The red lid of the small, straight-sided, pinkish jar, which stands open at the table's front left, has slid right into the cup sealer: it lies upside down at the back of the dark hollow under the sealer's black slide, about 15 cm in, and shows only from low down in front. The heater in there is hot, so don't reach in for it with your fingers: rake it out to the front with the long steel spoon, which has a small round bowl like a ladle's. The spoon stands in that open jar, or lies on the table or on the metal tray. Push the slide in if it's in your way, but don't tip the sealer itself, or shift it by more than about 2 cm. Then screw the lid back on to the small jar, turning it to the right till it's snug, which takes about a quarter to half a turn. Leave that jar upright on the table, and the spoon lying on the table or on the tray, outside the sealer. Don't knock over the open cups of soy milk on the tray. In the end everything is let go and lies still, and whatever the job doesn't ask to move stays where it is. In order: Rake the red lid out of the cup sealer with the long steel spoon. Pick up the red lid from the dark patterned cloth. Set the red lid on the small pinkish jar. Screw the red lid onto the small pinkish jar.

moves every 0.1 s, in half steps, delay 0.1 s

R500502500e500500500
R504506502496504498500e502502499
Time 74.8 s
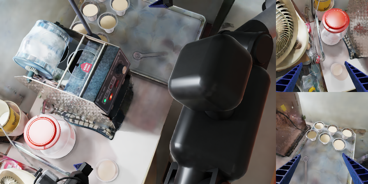C572 R511729431419558499499501600104e623698403 L443728260451580535558500581103e515678186

R508512503490510498500e502506496
R512518505485514498500e503512495
R515524505480516496500e502514493
R518530508478520496500e503516492
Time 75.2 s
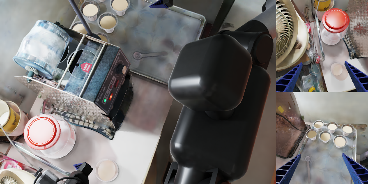C572 R513732432420560500507509599104e624700402 L443728260451580535558500581103e515678186

R521534508475524496500e505518490
R525540507471528494500e505522488
R525544507468532494500e505524488
R527546506465534494500e504526486
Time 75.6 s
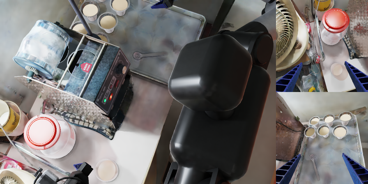C572 R517739433422563503526528592104e625703400 L443728260451580535558500581103e515678186

R528550502462534493500e502526485
R528554499461538492500e502528485
R530558495460540490500e501530483
R529558490457540490500e500532482
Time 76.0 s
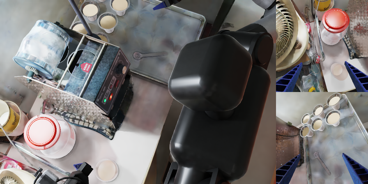C572 R523750433427568505551549571104e625709397 L443728260451580535558500581103e515678186

R529560488455542491500e500532482
R528560486457544490500e500532479
R528562481455544489500e499532477
R526560478457542490500e497532479
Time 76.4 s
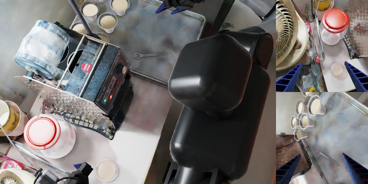C572 R529762431434575504572562532104e625715393 L443728260451580535558500581103e515678186

R524560476457544490500e496532477
R523560472457544487500e496532477
R519558467457542487500e494530478
R518554466460540488500e494530478
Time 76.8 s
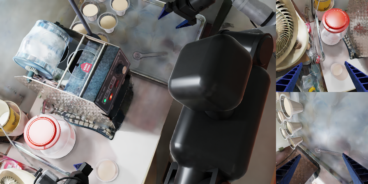C572 R534774425441581499580559487104e625721388 L443728260451580535558500581103e515678186

R516552464463540488500e493528477
R514550464463538488500e493526477
R512548463465536488500e491526481
R511544464468534488500e491524481
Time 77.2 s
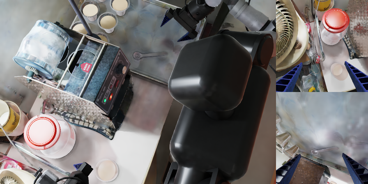C572 R537784418447585493575542449104e623727384 L443728260451580535558500581103e515678186

R508538464470530487500e491522481
R505534466472528487500e490520485
R505530469475526490500e494518484
R506526471479522492500e494514484
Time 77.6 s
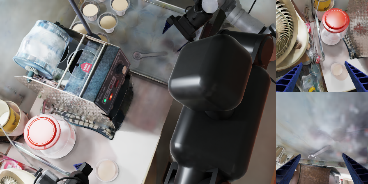C572 R539792411453587486564523426104e621731380 L443728260451580535558500581103e515678186

R503522476483518493500e494512487
R501518480486514493500e495510491
R501514486490510495500e495508494
R501508492495506497500e497504497
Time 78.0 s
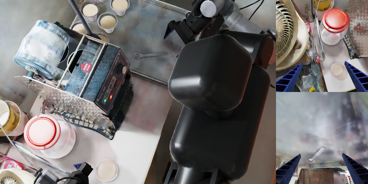C572 R539796407455587482555511417104e621733378 L443728260451580535558500581103e515678186

R502504496e499502498
hold
hold
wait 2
R501502502497514500477
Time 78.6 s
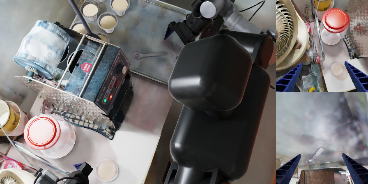C572 R539796406455587481553509416104e621734377 L443728260451580535558500581103e515678186

R503502503493530498477
R504502502493536498465
R503500503495534497476
R503502503495534497465
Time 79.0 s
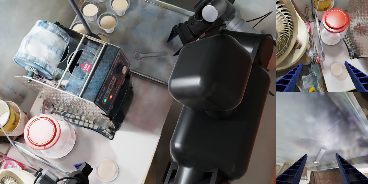C572 R540797406454587486535504406066e621735372 L443728260451580535558500581103e515678186

R501500504494536500476
R497502500497522500485
R496504498500506500500
R492506497
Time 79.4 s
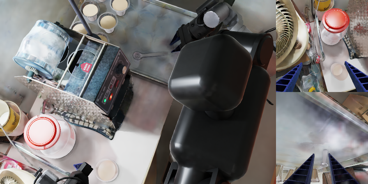C572 R540798407453588493516500401035e622737366 L443728260451580535558500581103e515678186

R495506497500502500500
R495504497
R493504495
R490504495
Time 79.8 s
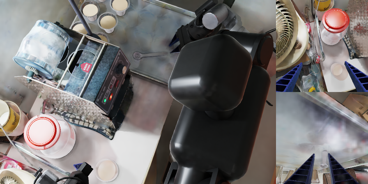C572 R539799406453588493515500401035e621737365 L443728260451580535558500581103e515678186

R490504495
R492502497
R490502495e504496507
R490504495e504496507
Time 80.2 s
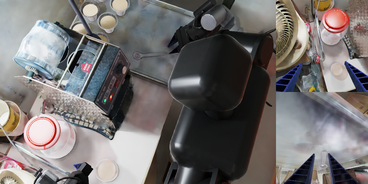C572 R537800406453588493515500401035e620738365 L443728260451580535558500581103e515678186

R496504495
R497504497
R495504497
R490504495
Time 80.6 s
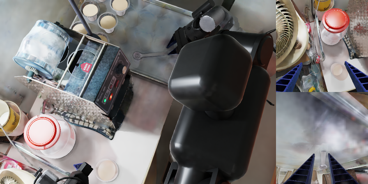C572 R536801405453588493515500401035e621738366 L443728260451580535558500581103e515678186

R492502497
R492502497
R492504497
R490504495
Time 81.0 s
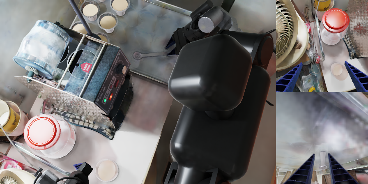C572 R535801404453588493515501401035e620738366 L443728260451580535558500581103e515678186

R493502495
R493504495
R493504495e502496506
R490504495e504496507
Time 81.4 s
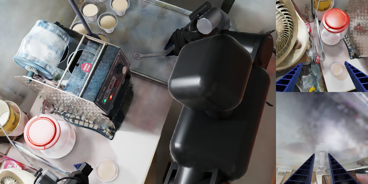C572 R534802404453588493515501401035e619739366 L443728260451580535558500581103e515678186

R497504497
R496504495
R495504497
R500500500
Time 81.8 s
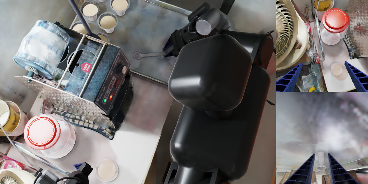C572 R532802403452588493515501401035e619739366 L443728260451580535558500581103e515678186

R500500500
hold
hold
R500500500500500500465
R500500500500500500465
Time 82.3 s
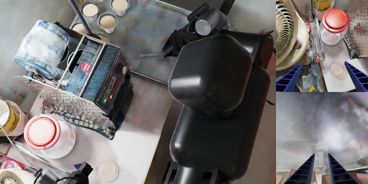C572 R532802403452588493515500401028e619739367 L443728260451580535558500581103e515678186

R500500500500500500480
R500500500500500500487
R500500500500500500487
R500500500500500500487
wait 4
R508468485497498500490
R516436470492498499490
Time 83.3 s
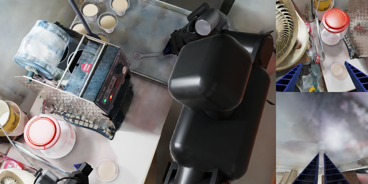C572 R532802402452588492515500401013e620738367 L443728260451580535558500581103e515678186

R523442456487494498490
R528466444482492497490
R528480444480494496490
R529482445480494496490
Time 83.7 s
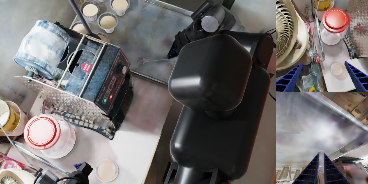C572 R537792392454587480519488403013e624734367 L443728260451580535558500581103e515678186

R528480441480492499490
R527482446482494497490
R518490469490496498490
R514492474492496499490
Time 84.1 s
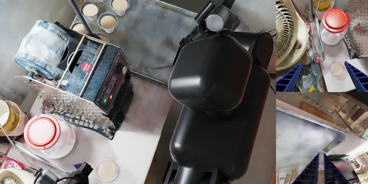C572 R542789381457584467523475406013e627731365 L443728260451580535558500581103e515678186

R513490470490496498490
R513490472490498498490
R510490478492498499490
R510494481494498500490
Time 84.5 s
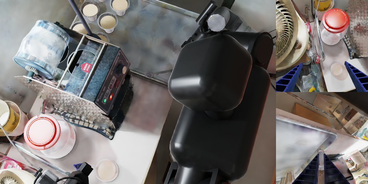C572 R544788376459582461524468408013e628730364 L443728260451580535558500581103e515678186

R508494485
R507494486497498500490
R504496489494498500490
R502496490
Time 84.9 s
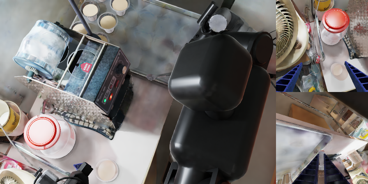C572 R546787373460581458525466410013e629729363 L443728260451580535558500581103e515678186

R502496490
R504496489497498500490
R504496489
R502498496
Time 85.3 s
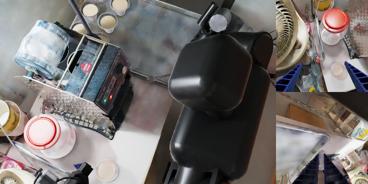C572 R547786371461581456526464410013e629729363 L443728260451580535558500581103e515678186

hold
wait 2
R495500494498500501490e501500502
R477500486495502504490e501496510
R456502472494504505490e502492520
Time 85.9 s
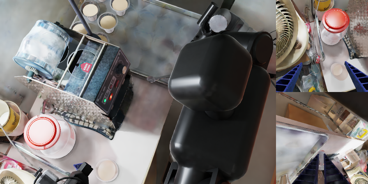C572 R546786370460580455526463411013e629729364 L443728260451580535558500581103e515678186

R442502452490506506490e503490527
R435498432487506509490e504486531
R436494418481508509490e502484536
R445488407477510507490e503482537
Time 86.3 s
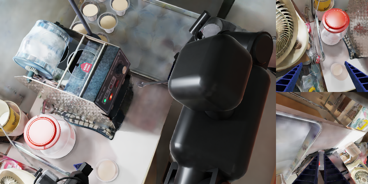C572 R533786360453574451522457413013e630726370 L443728260451580535558500581103e515678186

R457484402474510507490e502480536
R469478402473512505490e502478536
R482478410472512501490e501478531
R491476423475510498490e500484527
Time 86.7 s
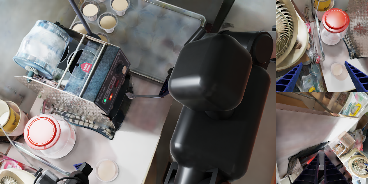C572 R524782342445562444516442420013e630722377 L443728260451580535558500581103e515678186

R496480445480508499490e499488520
R499484466489504499490e499492511
R501494486e500496506
R497496497
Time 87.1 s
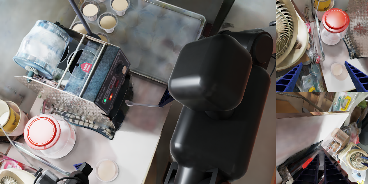C572 R524779332443556440511432427013e630720380 L443728260451580535558500581103e515678186

hold
hold
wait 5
R474506486490508495490
R448510471479518489490
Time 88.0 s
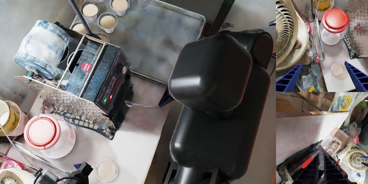C572 R523779331443555440510431428013e629721380 L443728260451580535558500581103e515678186

R456506475483514493490
R458508476483512493490
R445514471478518487490
R455506476484514490490
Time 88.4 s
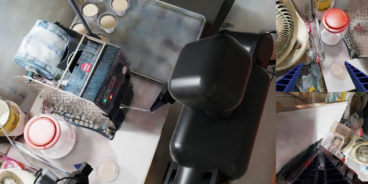C572 R513781326439551439497422437013e624731373 L443728260451580535558500581103e515678186

R455506479485514492490
R442512479479518489490
R454506482483512493490
R452506491490512498490
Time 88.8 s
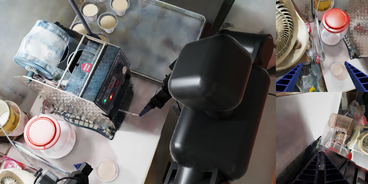C572 R502782322436548440485415449013e617741364 L443728260451580535558500581103e515678186

R438510496492518499490
R425506494490520501490
R456506496493512501490e471518494
R455504497493512501490e471516504
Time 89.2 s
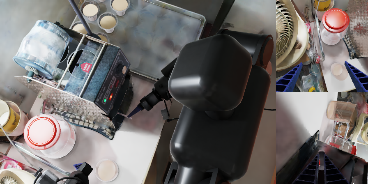C572 R490784322429544445479413456013e610747357 L443728260451580535558500581103e515678186

R442512501493514498490
R426504498490518501490
R456504501493512501490
R484516503492504491490e480508528
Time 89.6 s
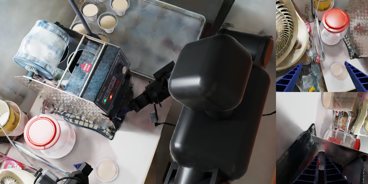C572 R479785322424541450476410463013e603750355 L443728260451580535558500581103e515678186

R495530504488500481490e477508547
R528518502497488484490
R561502505504480489490
R545496509503488495490
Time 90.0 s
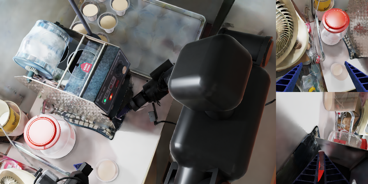C572 R482788322430547445468412466013e600751362 L443728260451580535558500581103e515678186

R545496506503488495490
R562494504503482492490e523476557
R545498506505488493490e516482545
R544496504502486493490
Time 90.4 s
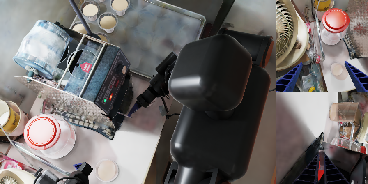C572 R492787324439551440468414460013e605747372 L443728260451580535558500581103e515678186

R564494503502480490490
R543496507505486493490
R544494504503488495490
R562494507503482492490
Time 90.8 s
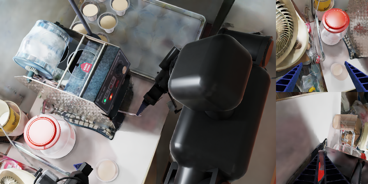C572 R502786324448556435468417455013e608742380 L443728260451580535558500581103e515678186

R546498507502486493490
R526504509503488497490
R526512512505484496490e494490524
R527518519506482495490
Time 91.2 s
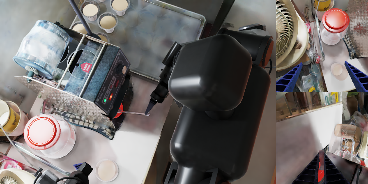C572 R511786325458559431470419449013e609738386 L443728260451580535558500581103e515678186

R524516519505482496490
R527516522507478496490
R530512525510474494490
R534512526510472496490
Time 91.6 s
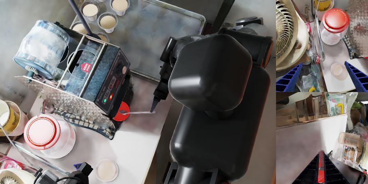C572 R517789329471563428477422441013e606735393 L443728260451580535558500581103e515678186

R535514525510470499490
R538516525509470498490
R542516524507470499490
R550516520506474500490
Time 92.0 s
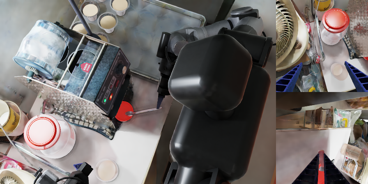C572 R524791333487568428491427433013e601732400 L443728260451580535558500581103e515678186

R556516515503476500490
R562514512502476499490
R556514512502478499490
R538510507502486499490
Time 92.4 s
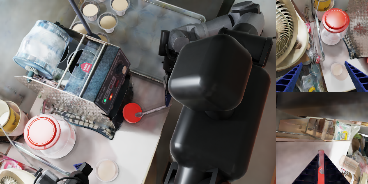C572 R534793336499570428506428430013e602728403 L443728260451580535558500581103e515678186

R509472508504494510490
R491436511507496520490
R487450506505498517490
R497484500
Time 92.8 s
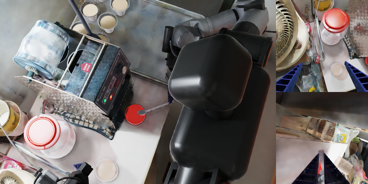C572 R535787338497572431515432428013e604724405 L443728260451580535558500581103e515678186

hold
hold
hold
R505500530507496502490
R510500560512492505490
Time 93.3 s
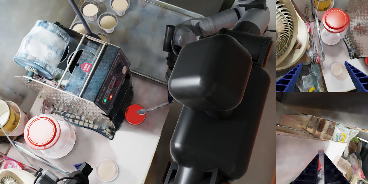C572 R536786339496573431517433428013e605722406 L443728260451580535558500581103e515678186

R512504574517490507490
R510504545510496502490
R509502543510496502490
R513502560512492505490
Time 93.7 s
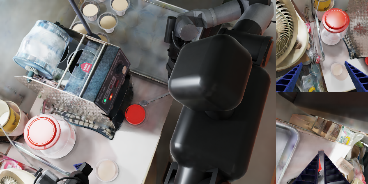C572 R537786350497578438524440423013e607715409 L443728260451580535558500581103e515678186

R514504576517492507490
R508504546510496502490
R507504544510496502490
R510504560514492507490
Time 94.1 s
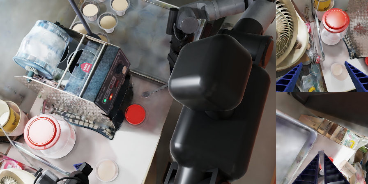C572 R539786362497583445530448420013e608709411 L443728260451580535558500581103e515678186

R512506574517492507490
R507502544510496502490
R503504546510498505490
R506508561514494509490
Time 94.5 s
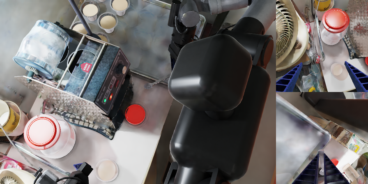C572 R541787373496588452537457417013e610705411 L443728260451580535558500581103e515678186

R506512577518496511490
R504514577518496514490
R502516575518496514490
R504516574518498514490
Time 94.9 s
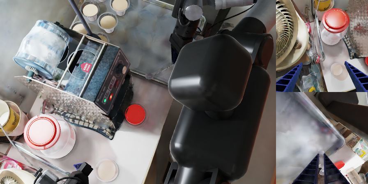C572 R542789387489592463545471415013e614702410 L443728260451580535558500581103e515678186

R501508544509500508490
R502520541511500509490
R499532554516496515490
R505526539511500509490
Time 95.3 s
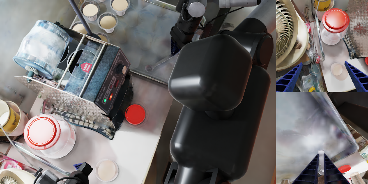C572 R541793398481594472549484414013e617703407 L443728260451580535558500581103e515678186

R503532513505502506490
R501546504505500509490
R504534499501502504523
R502512499498502501523
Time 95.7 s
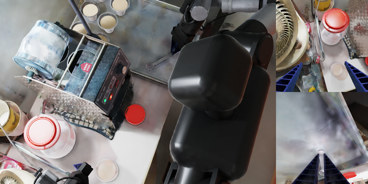C572 R542800401476594476550491414015e619706404 L443728260451580535558500581103e515678186

R498502501498500501518
R500500500
R496456493
R492414485
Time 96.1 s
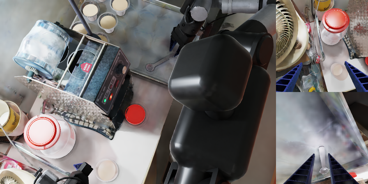C572 R542799401475594476549491414035e620706403 L443728260451580535558500581103e515678186

R478436466503498503512
R470478444501500504512
R467496433500500506506
R465498433500498506510
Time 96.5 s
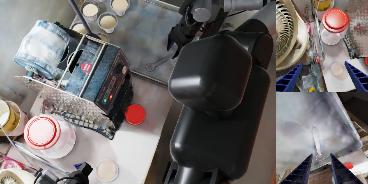C572 R537789394474594477548492413046e621702404 L443728260451580535558500581103e515678186

R463502431498498504510e483520507
R463504431500500506506
R465504433500498506511
R463502428497498505510
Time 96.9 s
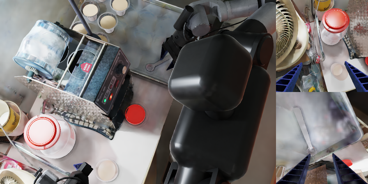C572 R530790381470593478548494412057e618708405 L443728260451580535558500581103e515678186

R463502431498500504506
R480502456
R477502456498498504510
R469506447501500504510
